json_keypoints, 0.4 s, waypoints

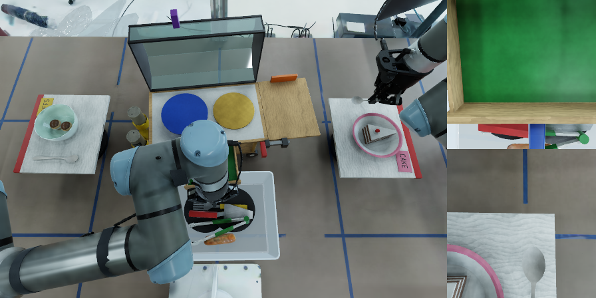R 574 -500 157, 0 6 -100, 100 -3 0, 5. L 276 -4 142, -17 -1 -98, 8 -100 -1, 0. Camera 177 -26 811, 35 -1 -94, -2 -100 0
{"right": {"points": [573.4, -507.6, 277.3, 561.4, -499.7, 157.5, 586.5, -500.5, 157.5]}, "left": {"points": [297.2, -2.7, 259.9, 277.0, -13.7, 141.7, 275.4, 6.7, 141.8]}}

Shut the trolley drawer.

{"right": {"points": [573.5, -507.8, 277.1, 564.0, -500.1, 157.3, 584.0, -500.7, 157.3]}, "left": {"points": [335.9, 1.0, 260.9, 316.0, -10.2, 142.6, 314.3, 9.7, 142.7]}}
